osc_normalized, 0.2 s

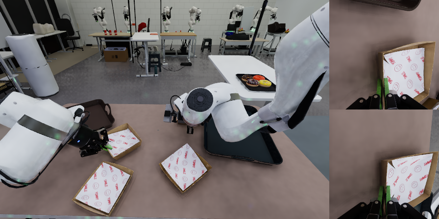R 577 -153 26, 63 -10 -77, 76 -11 64, 8. L 418 202 24, 34 -45 -83, 50 -66 56, 7. Camera 12 -30 493, 82 0 -57, 0 -100 0

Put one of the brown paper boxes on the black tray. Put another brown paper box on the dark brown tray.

[0.002, 0.002, 0.162, 0.000, 0.000, 0.000, 0.82, -0.003, -0.007, 0.159, 0.000, 0.000, 0.000, 0.84]
